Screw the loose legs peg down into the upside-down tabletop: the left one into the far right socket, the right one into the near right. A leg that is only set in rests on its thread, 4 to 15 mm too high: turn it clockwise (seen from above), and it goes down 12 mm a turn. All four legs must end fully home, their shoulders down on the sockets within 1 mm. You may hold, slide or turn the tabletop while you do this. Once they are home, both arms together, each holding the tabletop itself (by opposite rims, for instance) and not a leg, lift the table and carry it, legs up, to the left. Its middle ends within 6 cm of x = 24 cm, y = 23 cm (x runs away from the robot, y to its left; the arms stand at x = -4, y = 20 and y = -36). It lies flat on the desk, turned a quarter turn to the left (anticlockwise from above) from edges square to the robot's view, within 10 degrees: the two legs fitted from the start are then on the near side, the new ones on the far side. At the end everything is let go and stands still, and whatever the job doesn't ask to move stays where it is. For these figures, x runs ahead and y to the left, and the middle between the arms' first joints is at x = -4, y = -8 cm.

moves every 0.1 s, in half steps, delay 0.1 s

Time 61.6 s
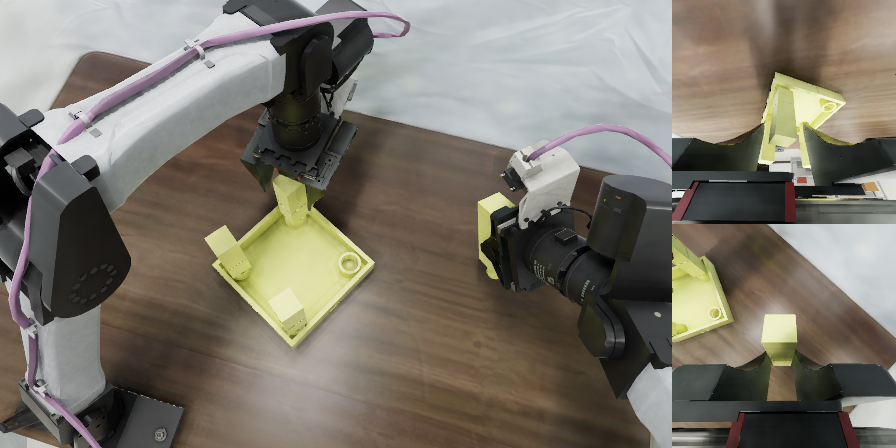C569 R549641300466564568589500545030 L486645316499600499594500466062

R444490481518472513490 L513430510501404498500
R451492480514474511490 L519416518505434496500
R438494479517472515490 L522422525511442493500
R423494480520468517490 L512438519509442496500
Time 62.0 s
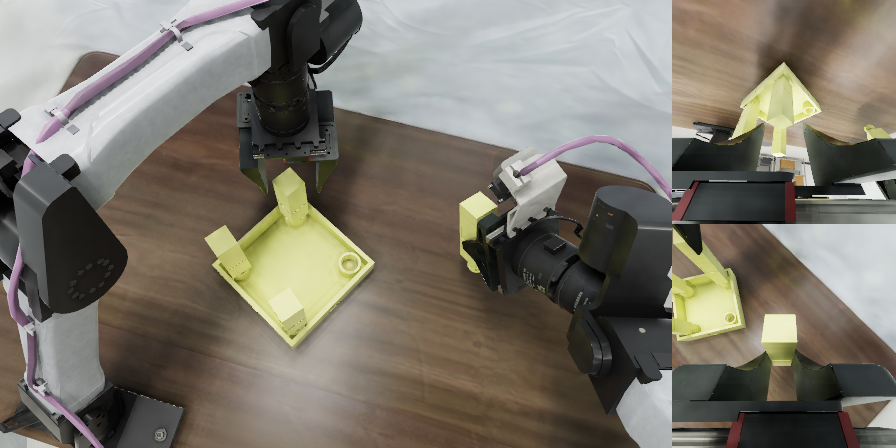C569 R543640300455555570584500554030 L487637316499600498599501510062

R407500477519466518490 L502462513507444497500
R399506475515468521490 L498474511508446498500
R406512474511472521490 L493480508510452499500
R407526472504474521490 L487480502512454500500
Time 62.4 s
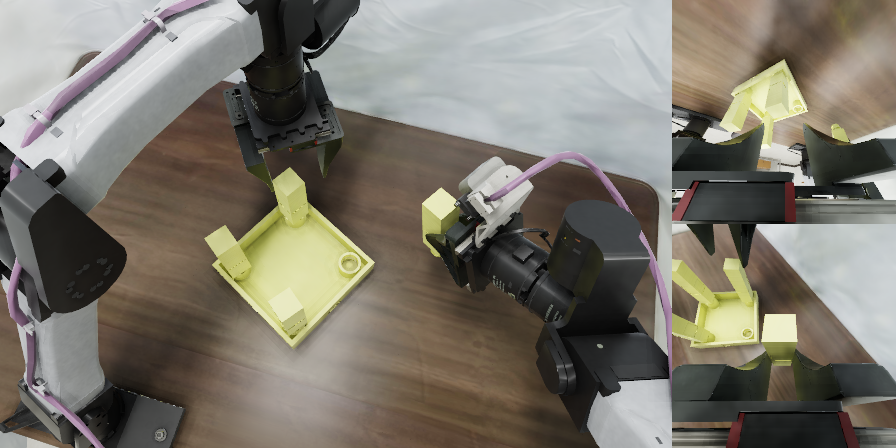C569 R529637302440539570575495566030 L488633316499600499595501532062

R413530474500476519490 L486478503513456501500
R420528473499478518490 L485480502511460502500
R439526473496482514490 L488482504511466502500
R451522473495484513490 L488486504511468502500
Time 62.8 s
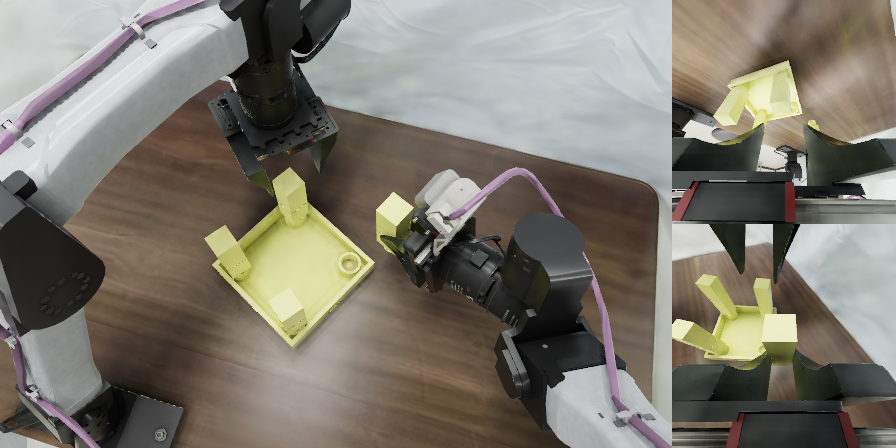C569 R516638302429528565567495574030 L487631316499600502588500548062

R457520474496486511490 L489484503511468502500
R462518475497488510490 L487484502511470502500
R468520476495488509490 L489482503511474502500
R473520475494490506490 L491484504509476501500
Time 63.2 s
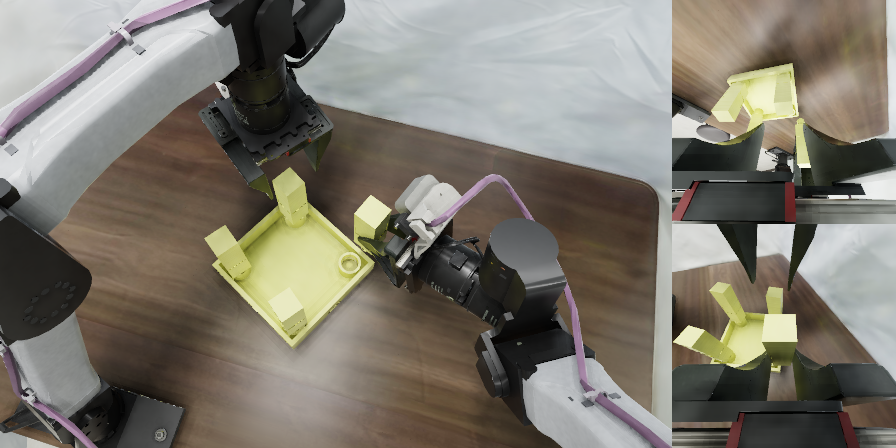C569 R510639302424522562563497578030 L486631315497600504581500559062

R477518477494492506490 L491486504509478501500
R484514476495492504490 L488486500510468503500
R490514478493494503490 L485482498513458505500
R494514478495496501490 L486480496514456504500
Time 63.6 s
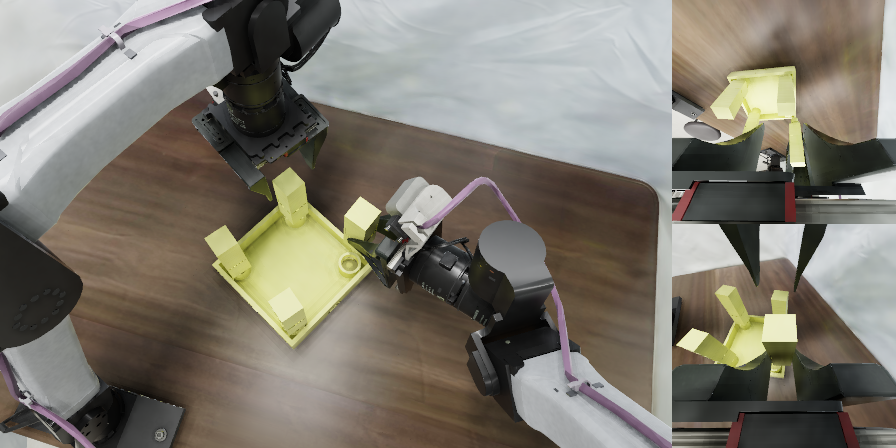C569 R507640302422520560561498579030 L485631315496600506574500567062

R494512478495496501490 L486480496514458504500
R494512478495496501490 L490484501510468503500
R496514479495496501490 L493488503508478502500
R496508484 L493490503506486501500
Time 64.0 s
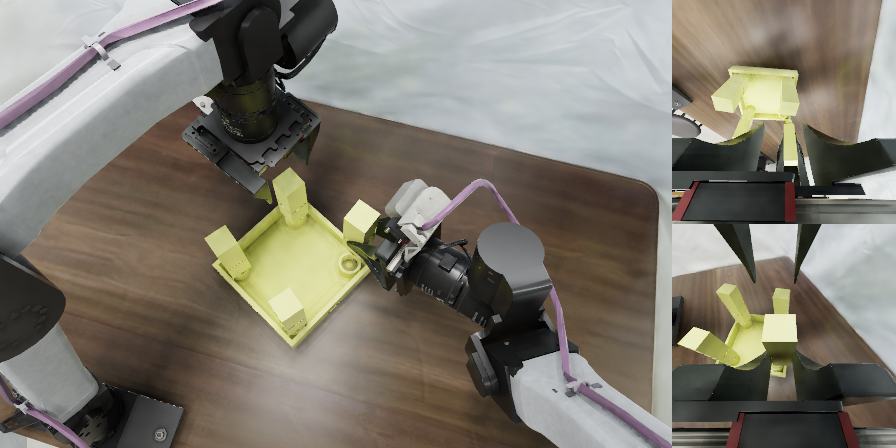C569 R507641301422521559560499580030 L484630315493599509563498578062

R497500489 L495490501506492501500
R497498493 L494490499505494503500
R499494497 L494490499505494503500
R500494500 L496490500504496500500
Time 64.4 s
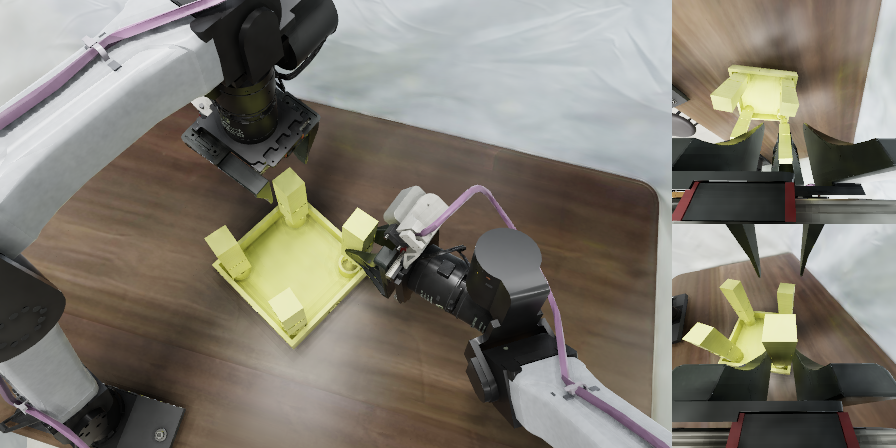C569 R506642299421522558559501581030 L484630315492599509560497580062

R500494500 L496492500
R502494501 L497496501
R500494500
R500494500
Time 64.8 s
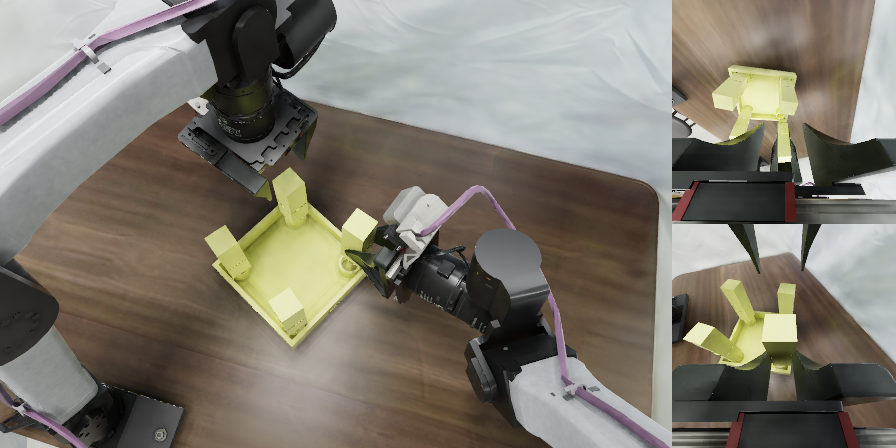C569 R506642299421521558559501581030 L484628315492599511559495580062

R502496501
hold
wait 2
R497504498
R494508494
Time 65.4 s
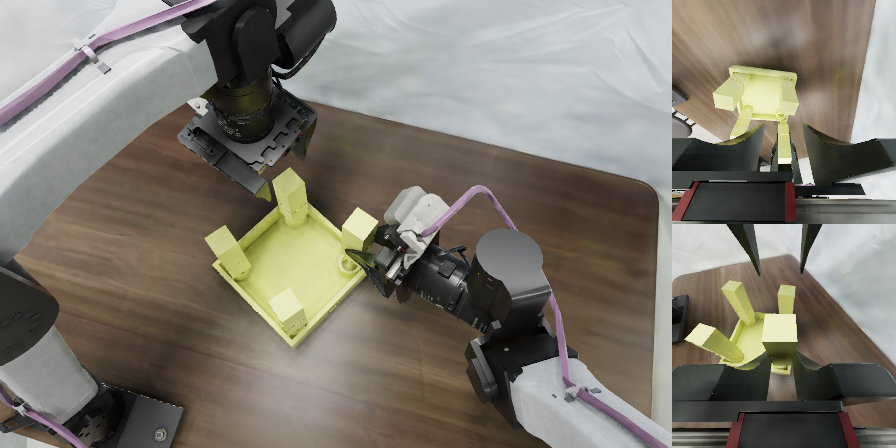C569 R506641299421521558559500581030 L484628315492599511559496580062

R491514492
R493514496
R496518500
R497524501
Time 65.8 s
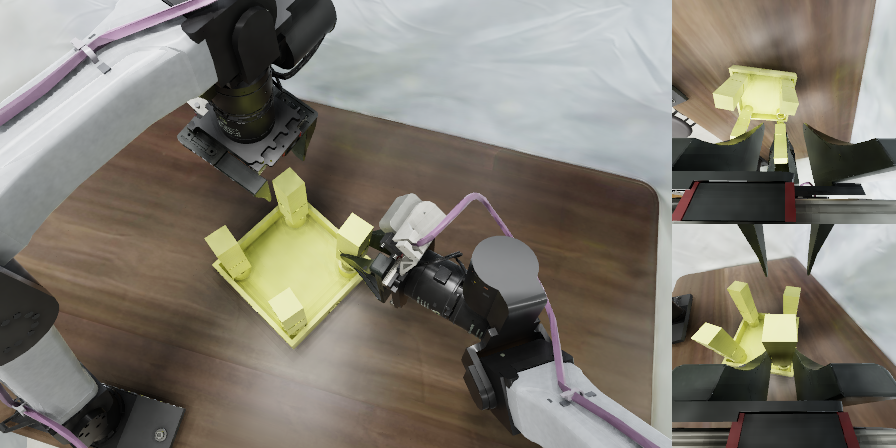C569 R505641297420519557558499582030 L484628315492599511559496580062

R497530501
R501532503495504497490
R502530504493504496490
R502524504495504497490
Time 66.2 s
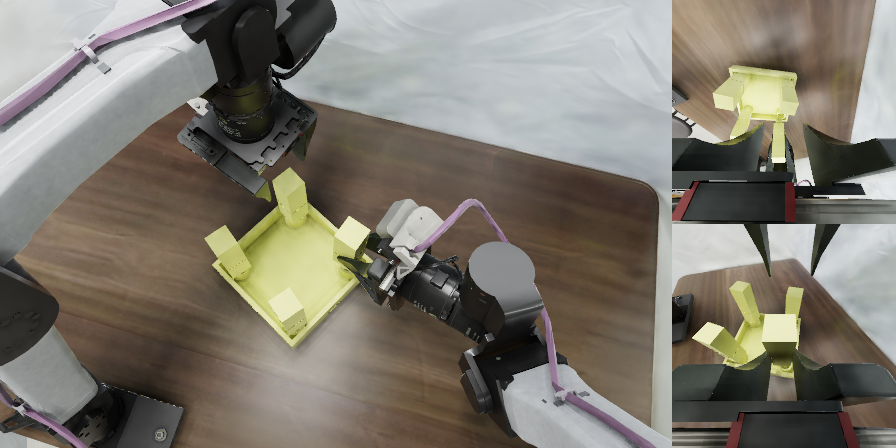C569 R504642297419518556557499582030 L484628315492599511559496580062

R502522504495504497490
R502522504495504497490
R502522504495504497490
R502518504495504497490
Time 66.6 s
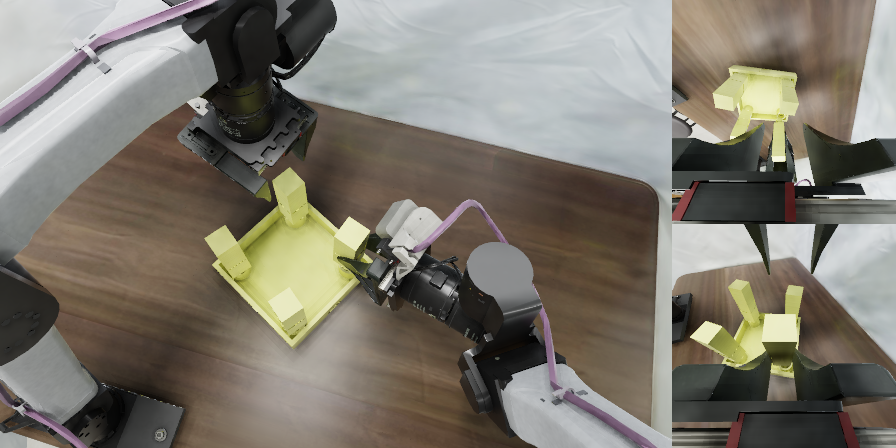C569 R504643297420519557558499582030 L484628315492599511559496581062

R503512502
R502506501
R500504500
hold
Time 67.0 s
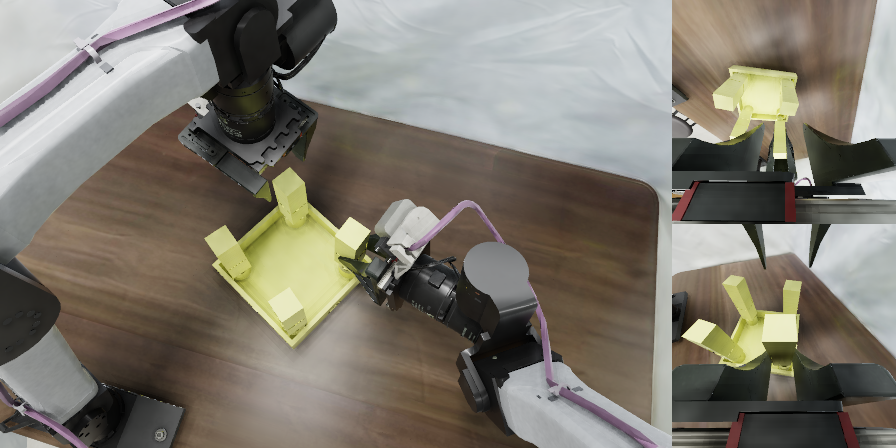C569 R504644297421520558559499581030 L484629315492599511559496581062

hold
hold
R503506502
R507508504497500498490
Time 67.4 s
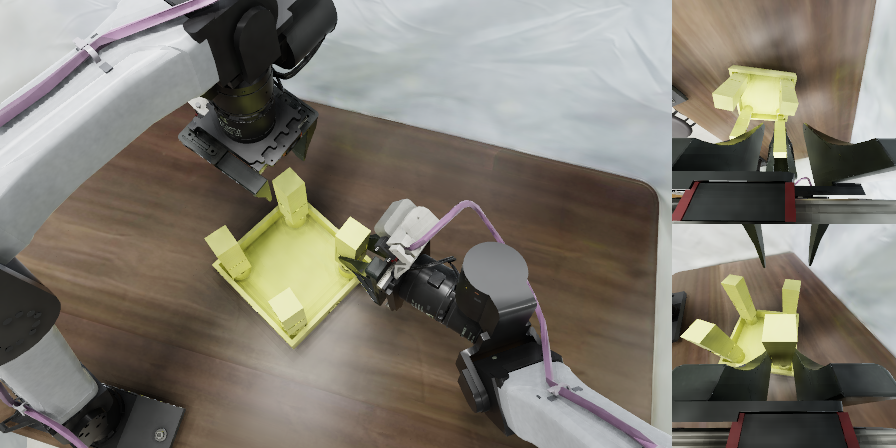C569 R504645297421521558559500580030 L484628315492599511559496581062

R505506503
R504498505
R501492505
R501492505
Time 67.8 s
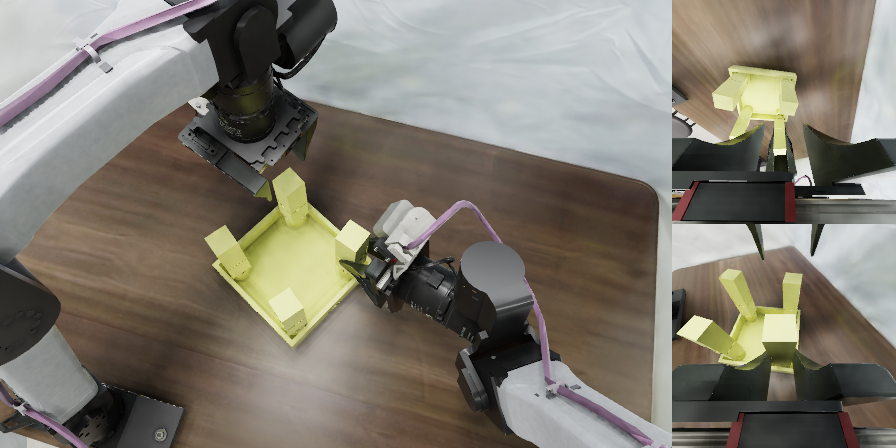C569 R504647297421523558559501580030 L484628315492599511559496580062

R501494505
R501492505
R500494504
R500494504
R500494504
R500494504
R500494504
R501494505
R501494505
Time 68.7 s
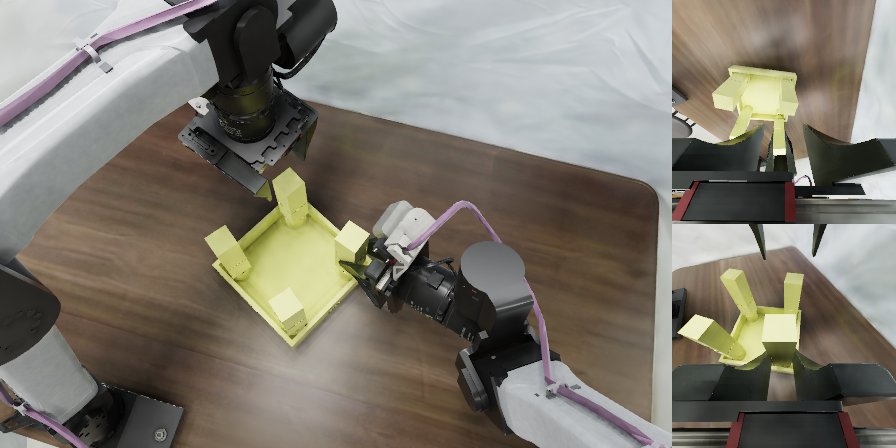C569 R504646297421523557559501581030 L484628315492599511559496580062

R501494505
R501496503
hold
hold
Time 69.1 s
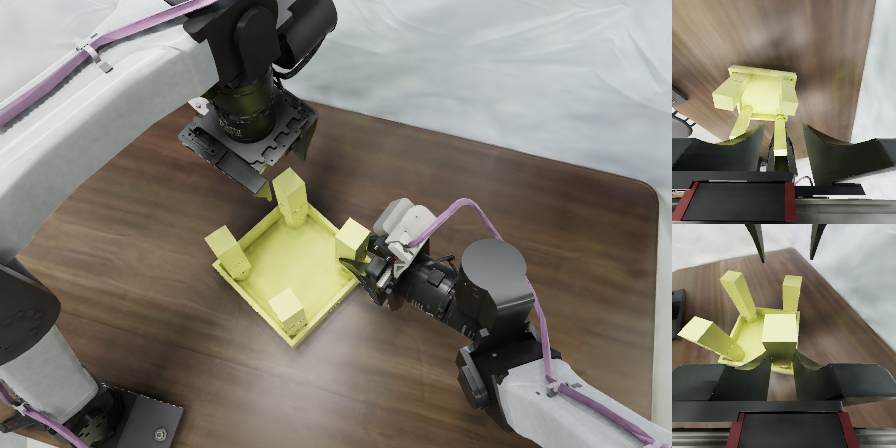C569 R504646297421522557559501581030 L484628315492599511559496580062

hold
R500504500
R500510500
R500516500
R500520500
R502522497
R501524494
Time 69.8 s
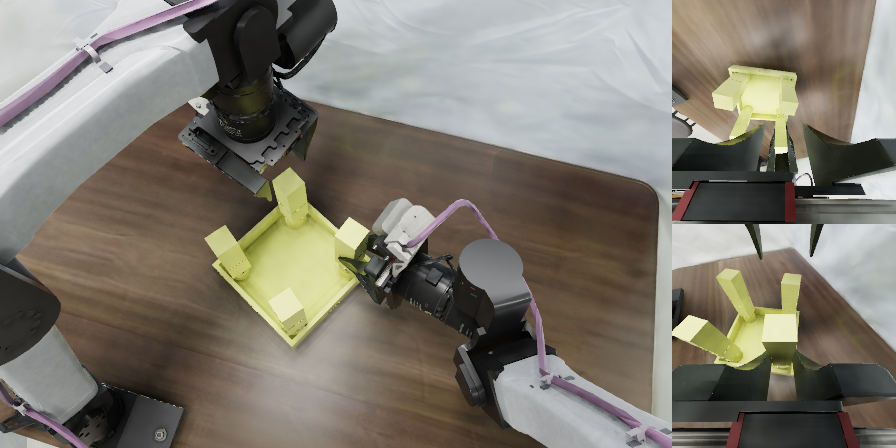C569 R504647298421522557559500581030 L484628315492599511559496580062

R502526492
R502530489
R503526488
R504522486
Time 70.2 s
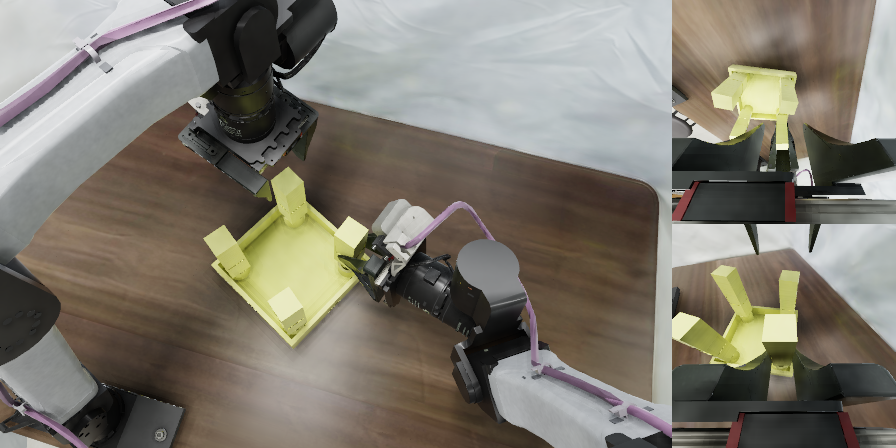C569 R504649299421521558559499581030 L484628315492599511559496580062

R505520484
R505520484
R505520484
R504520486
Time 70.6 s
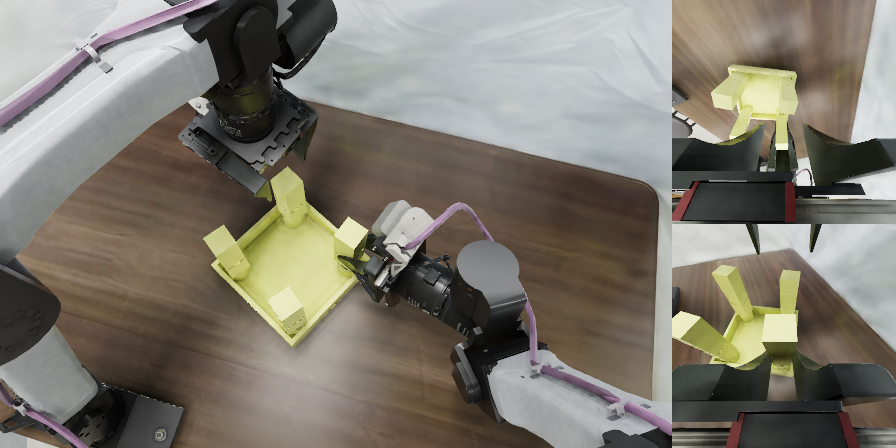C569 R504649299421520557559499581030 L484628315492599511559496580062

R503516490
R501512494
R501512494
R501512494
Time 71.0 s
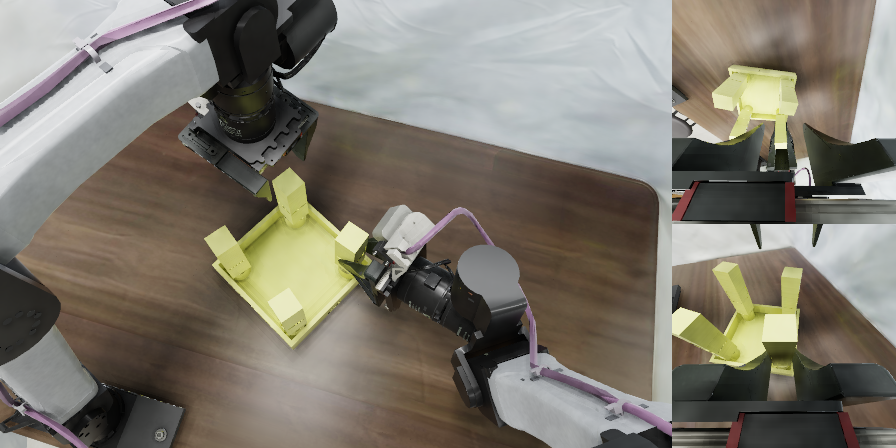C569 R504650298421521557559499581030 L484628315492599511559496580062

R502510497
R502510497
R502510497
R502510497
R502508497
R500508496
R500508496
R499504497500500500534
R498500499500500500534
R521486485498500496527
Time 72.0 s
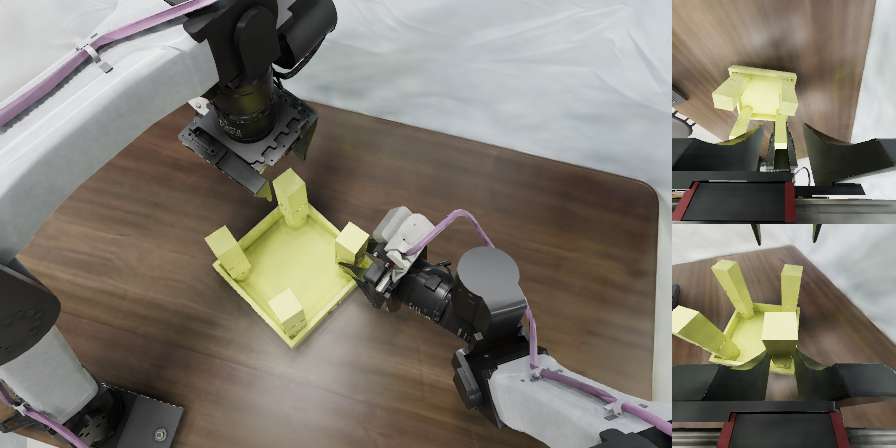C569 R505653297421523557559501581048 L484628315492599511559496580062

R538444483506502494500
R553412481513500494500
R536410494520498498500
R528416503522502499500 L524504479497500498500
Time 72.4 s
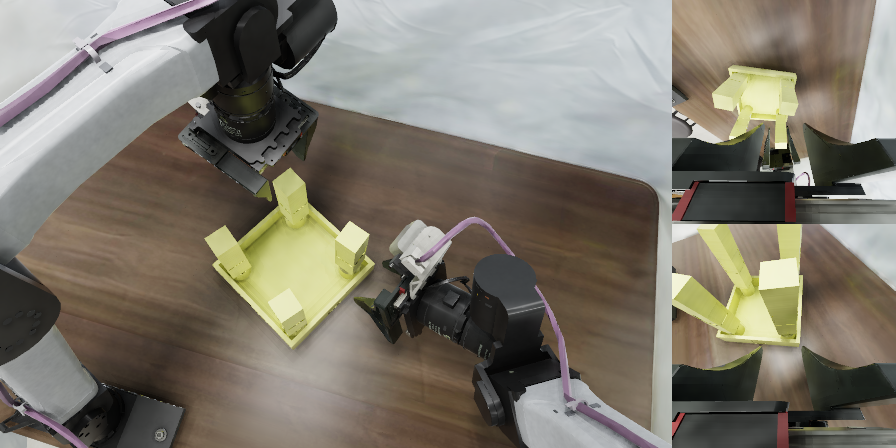C569 R513655290425536556562508578062 L484628315492599511559496580062

R529434499512510496500 L547506460493500496500
R536436498509516493500 L564508447490500494500
R535434512510524494500 L572510443489498491500
R532440521510526494500 L569508446489494491500
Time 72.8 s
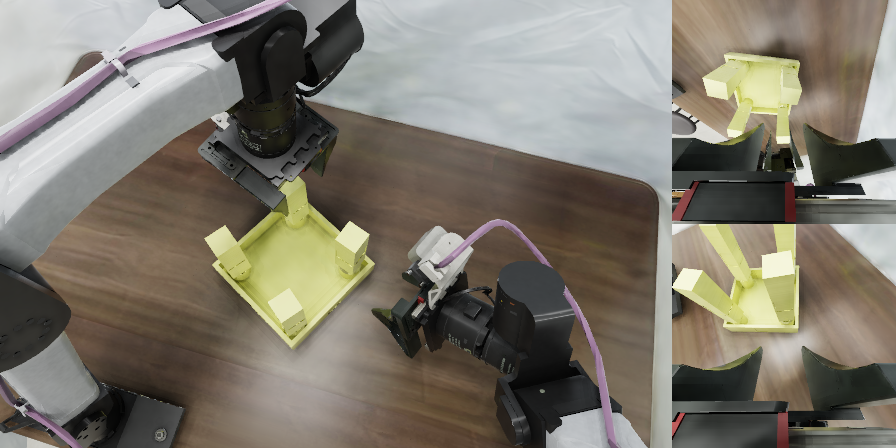C569 R518652285430543557566510574062 L490629309494599508562498579062

R527448525509528496500 L566508448489492491500
R518446529512524500500 L550506462491492492500
R515442530511524502500 L540504468492492493500
R515444525508524502500 L535502472494494494500
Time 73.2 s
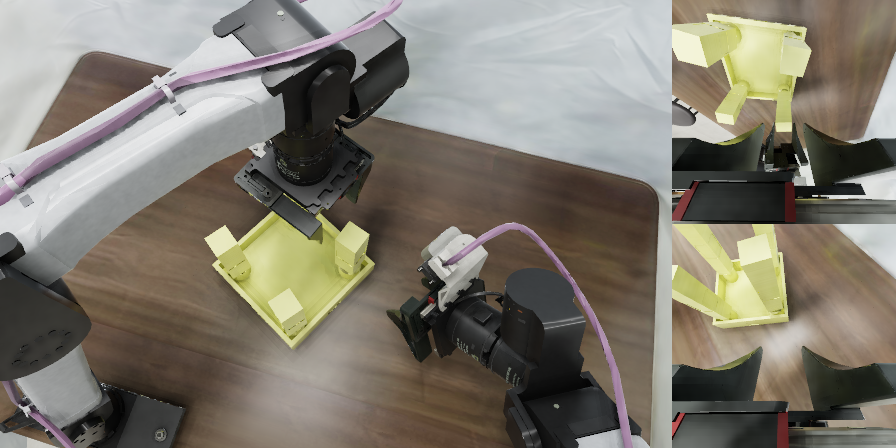C569 R524653284441551563576509565062 L500631302497600503562500579062

R512440526510522503500 L534502474496494495500
R507432532514520504500 L532502477496496495500
R501430533516516505500 L526502483496494495500
R500428535515518506500 L518502490498496496500
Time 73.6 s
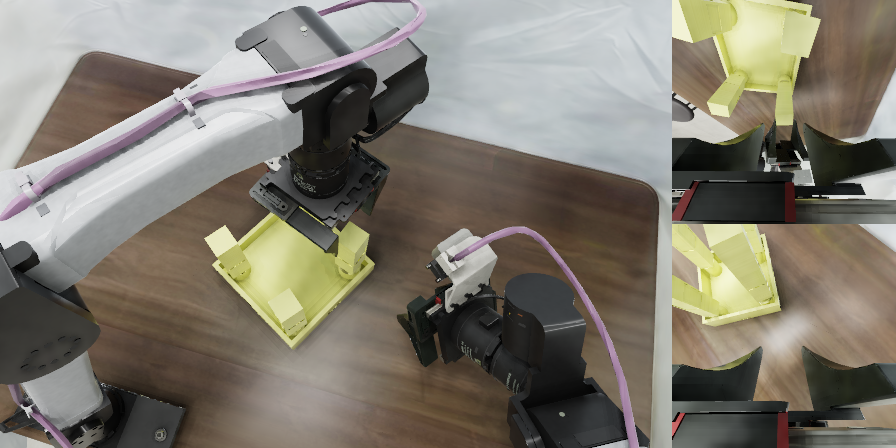C569 R528655282450557564583511555062 L504631298498600501561500579062

R502426536515518506500 L513500494
R504422537515520506500 L509500496
R503420539516520508500 L508500498
R501420540518518509500 L507500497
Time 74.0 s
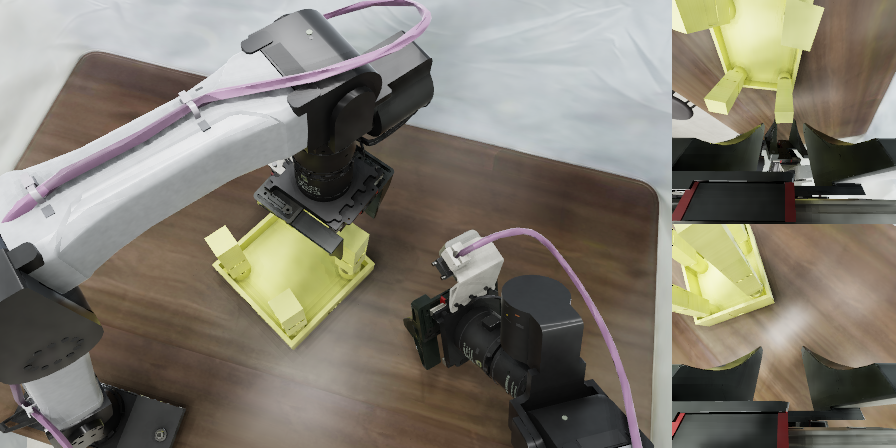C569 R530656281457563565588512546062 L505631297499600500561501579062

R496420542521512508500 L507500497
R491422543523508509500 L507500497
R486420543525504508500 L504500498
R484420542525502508500
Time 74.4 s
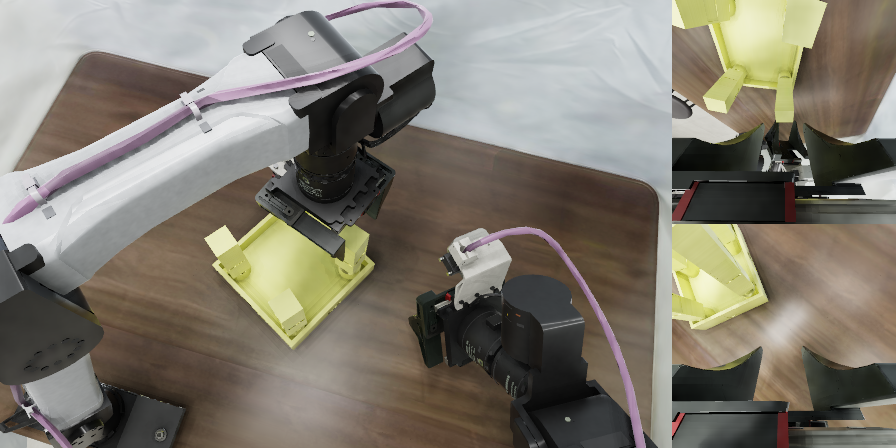C569 R532656281461565566591513540062 L505631297499600500560501580062

R483420541525500508500
R483420541525500508500
R487434534521500508500
R493462519513500505500
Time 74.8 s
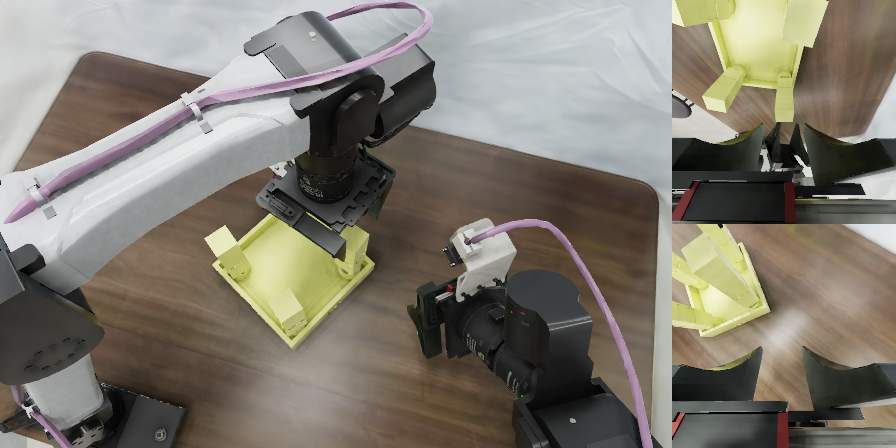C569 R531650284461559570590512541062 L505631297499600499560501580062

R496486507
R498494503
R499496502
R499496502
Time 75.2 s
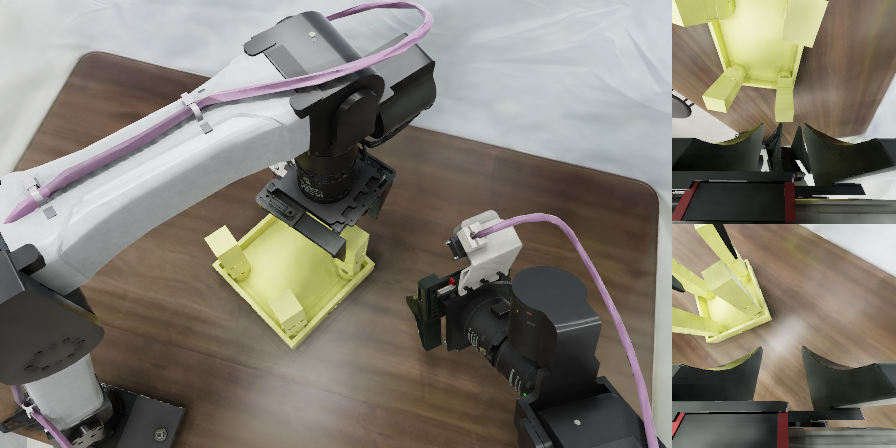C569 R530647286460556573590512541062 L505631297499600500560501580062

R499496502
hold
R511500497493512500466 L499518497
R523502493486524501466 L499536497
R534504490477536503482 L490552489
R541506490477542503500 L483554485
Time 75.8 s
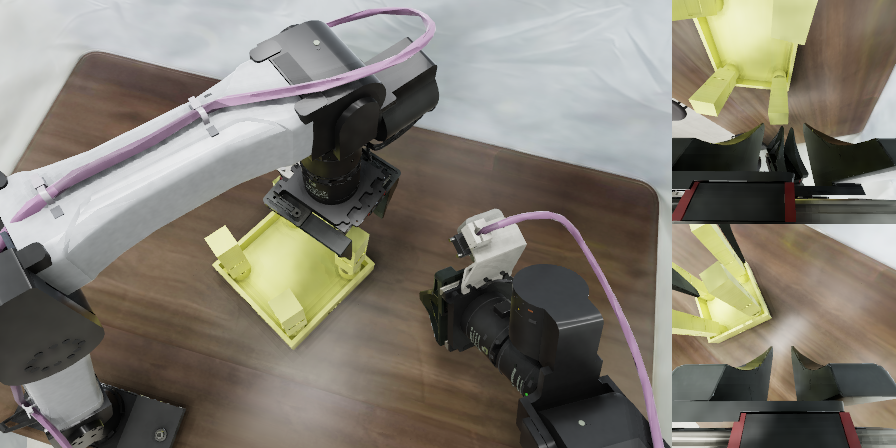C569 R531647285463559572592514536029 L507635298502600501560498580062

R545506492476544505500 L485542486
R547508491477546507500 L484530488499500502500
R546506493477546507500 L486514489500500500460
R551508493476548509500 L485502491500500500460
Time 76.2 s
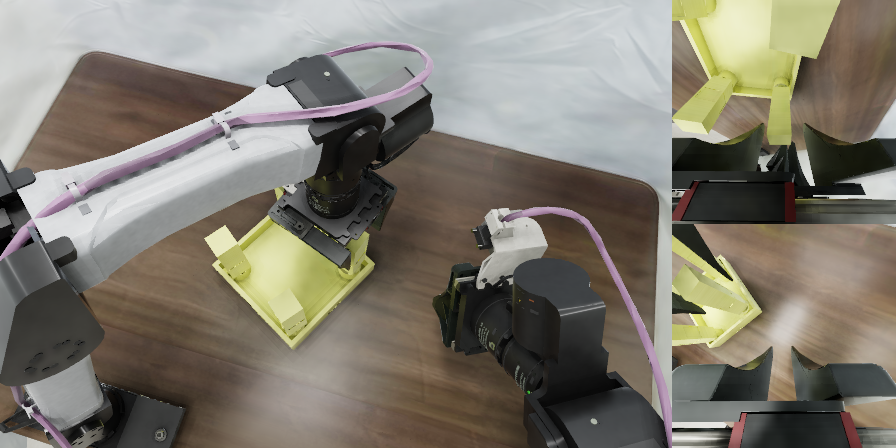C569 R536647282475568569597520515028 L507643297500600500560500580054

R551508493477548512500 L486492492500500500460
R552512491477548512500 L486490492500500500472
R549516488476546513500 L486490492500500500472
R549516488475546515500 L488490493500500500472
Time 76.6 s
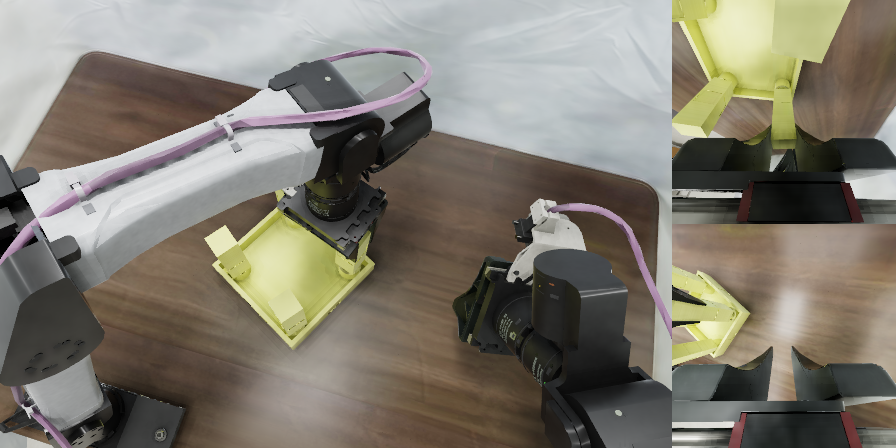C569 R543647281486575565596526491028 L507644297500600500560500580030

R548516486476546516500 L493496496501510498490
R548516486478544517500 L498502499500520500490
R544516484479544520500 L498504499500564500490
R542516483479542523500 L500506500500606500490
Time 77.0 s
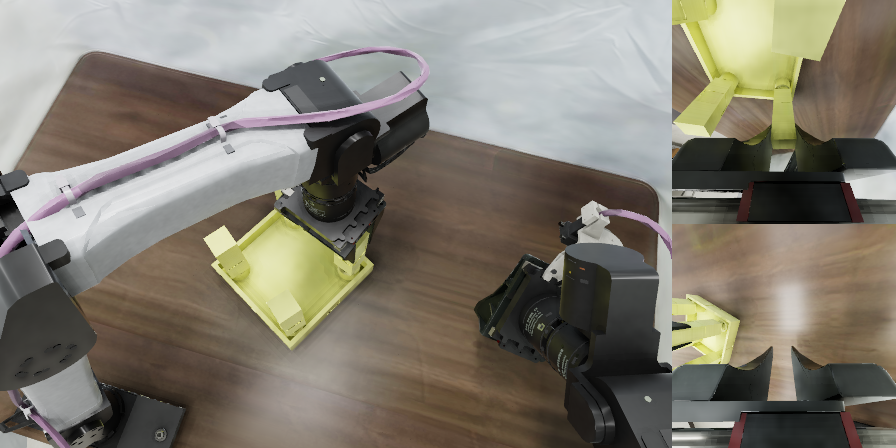C569 R550648279494580559589532466028 L506643296501600500565499576030

R540516484481540524500 L502506504502634501490
R534516486483536525500 L501512505501636503490
R524514487488528521500 L500512504501616503490
R517512487489522519500 L501512503501616503490
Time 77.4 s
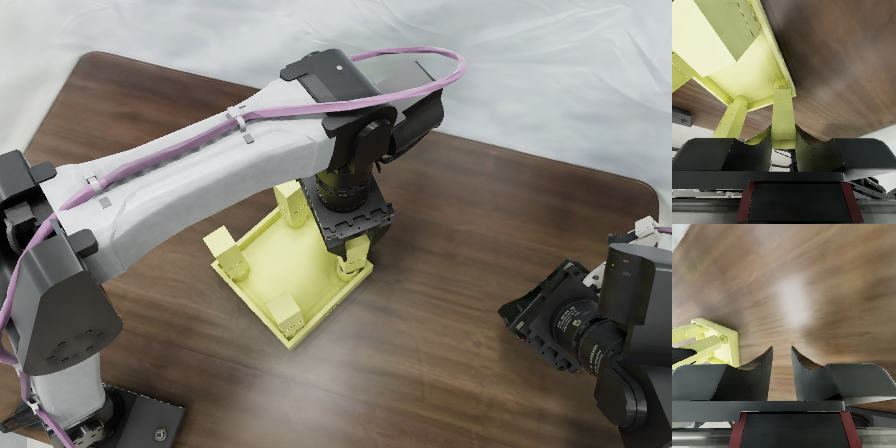C569 R557649277497584554576537446028 L506642296501600500596499529030

R514512488490518517500 L501510505501616503490
R513512487489516514500 L501512505501608503490
R508512491492510509500 L500512507502620501490
R502512492491506507500 L502512508502636501490
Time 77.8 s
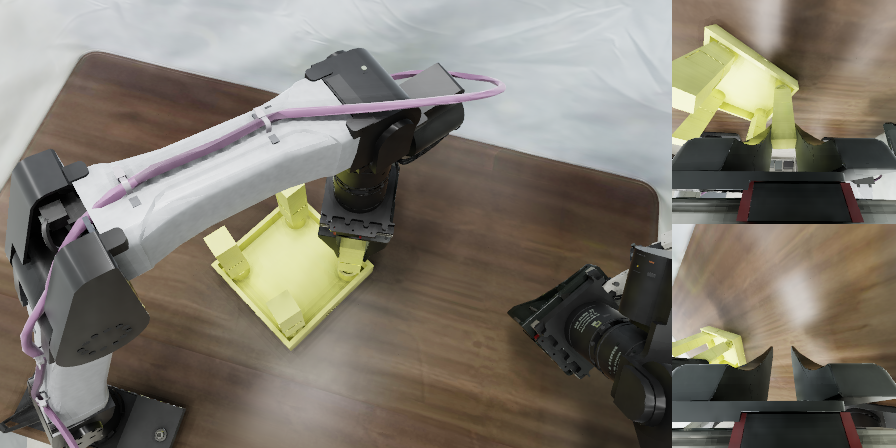C569 R560649276497585553567541438028 L506643296501600500597499476030

R502512492492504505500 L504512509503652502490
R502512492493502503500 L503514511503660502490
R503512490493502503500 L504512512503664502490
R502510492495502501500 L503512514503664502490
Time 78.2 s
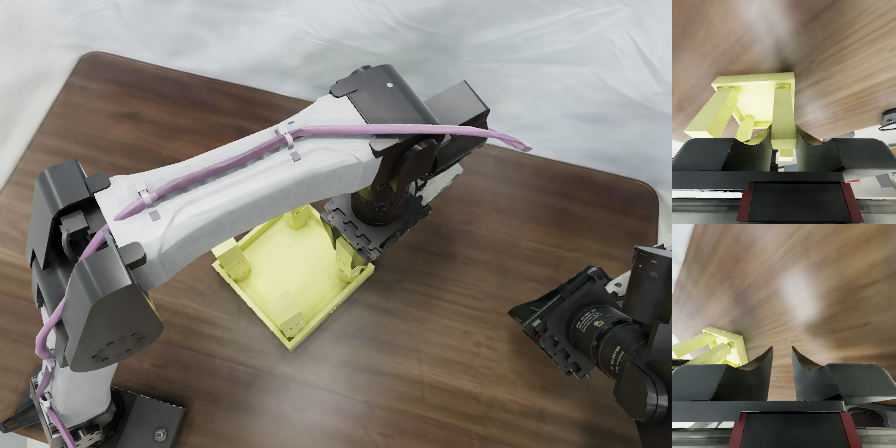C569 R560649276496585552566541437028 L505643295501600500558500418030

R501508494 L505514515502664504490
R500506496 L503514514502666504490
R502504497 L503510511503666502490
R501504498 L503502511503666499490
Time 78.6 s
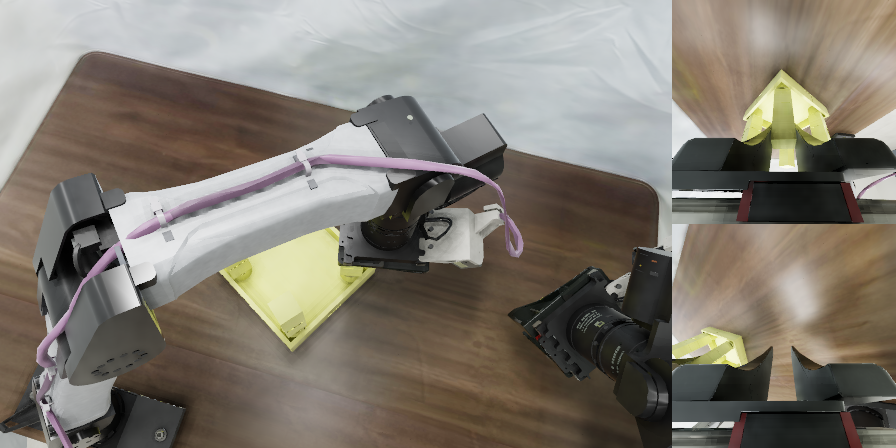C569 R560650276496586551565541436028 L505645295499600500482500402030

R501504498 L504500509503666499490
L505502508502666501490
L508502507502648501490
L509502505502630501490
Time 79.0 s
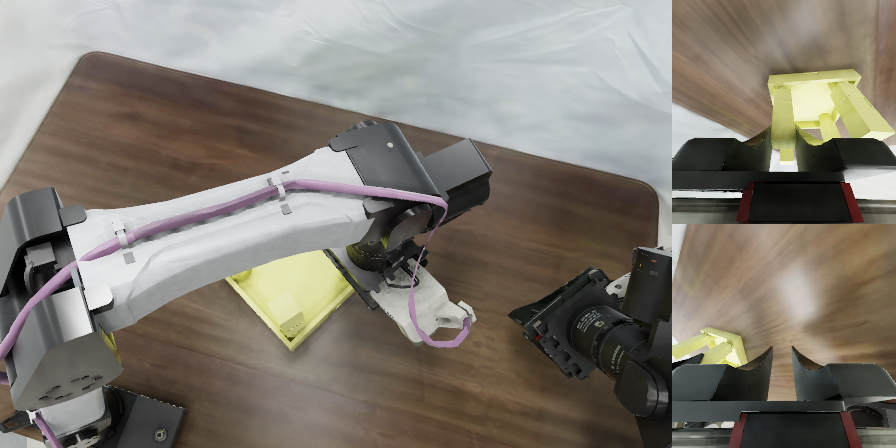C569 R560650276496586550565541436028 L505645296500600500417500444030

L507500504502600501490
L505500503500576500490
L505500503501548498534
L505500503501528498534
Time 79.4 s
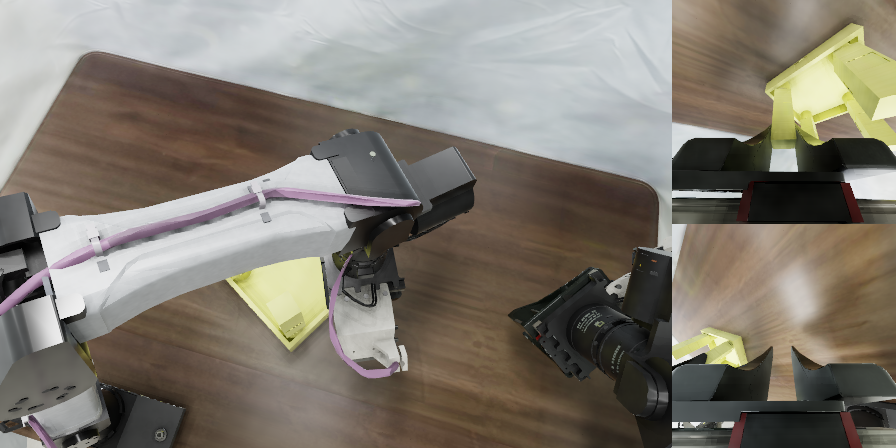C569 R560650276496586550565541436028 L506645296499600500401499489032

L503498502501516498528
L501498503500508500500
hold
hold
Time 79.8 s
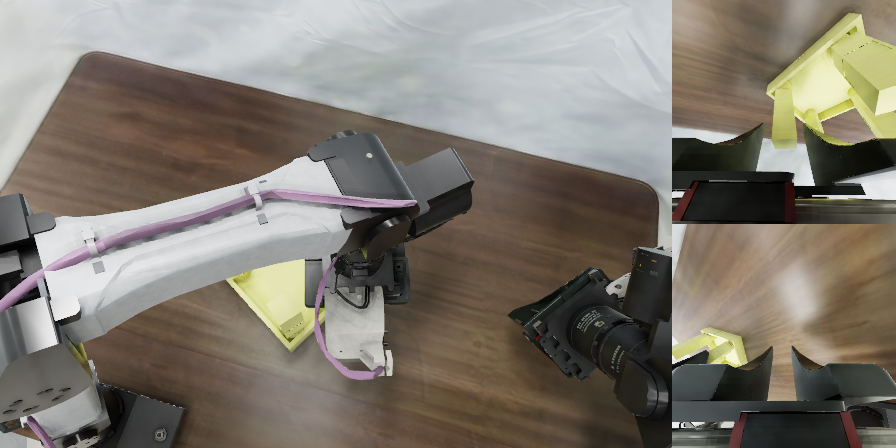C569 R560650276496586550565541436028 L506645296500600501400500497062

hold
L501498503498454499500
L501498503498406499500
L505496503499366497500
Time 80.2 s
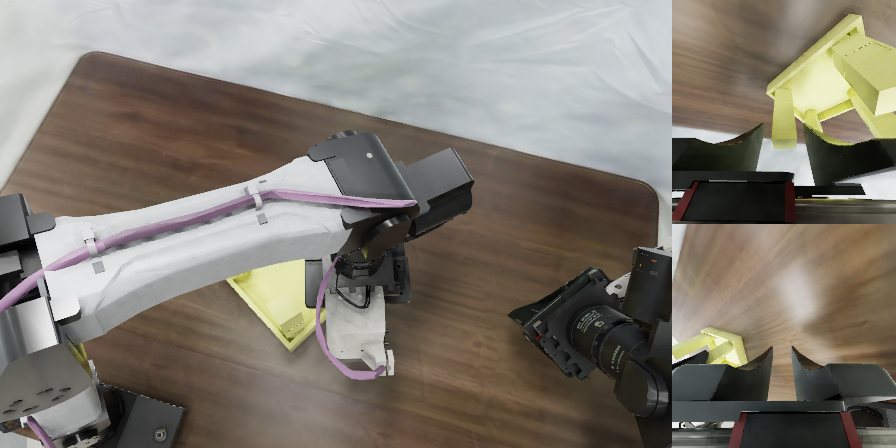C569 R560650276496586550565541436028 L506645296500600501400500490062

L504506500496344500500
L499516497493334503500
L500516496493330503500
L500512496495326501500
